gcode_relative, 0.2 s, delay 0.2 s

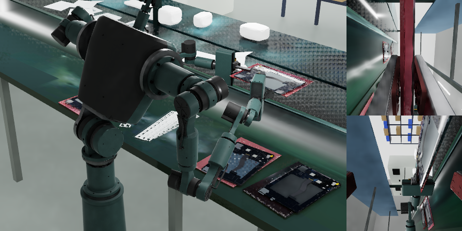R 653 -205 233, 82 57 0, 0 0 -100, 86. L 822 23 168, 36 -93 1, -1 1 100, 9. Base. Head 52 52. Camera -831 -1485 1126, 56 68 -47, 77 -64 0

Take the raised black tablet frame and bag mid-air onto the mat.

T1 G91 G1 X0.0 Y0.0 Z0.0 A0.0 B0.0 C0.0 S85.3
T2 G91 G1 X17.6 Y49.5 Z4.5 A-1.0 B-0.4 C3.9 S0.0
